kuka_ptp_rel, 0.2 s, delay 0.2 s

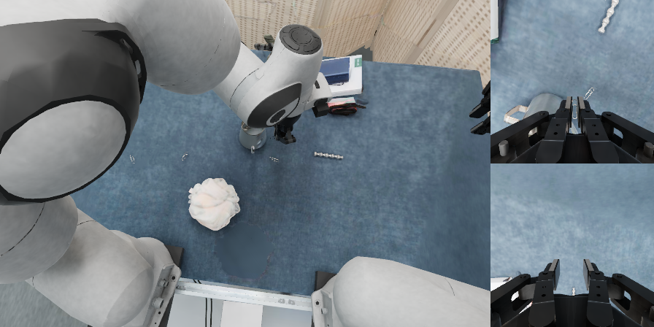R joints -8 -23 -14 -147 -6 124 28, 373 -410 269, -1 1 -100, -100 3 1, 30. L joints -22 9 -14 -145 5 153 -20, 369 -28 100, 0 0 -100, -91 -41 0, 7. Camera -1 -1 815, 36 6 -93, 16 -99 0

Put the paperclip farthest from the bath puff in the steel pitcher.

R: GRIP(30.0)
L: PTP_REL {A1 0.72, A2 -0.71, A3 0.75, A4 -0.39, A5 -0.61, A6 -0.32, A7 2.04}
L: GRIP(0.0)
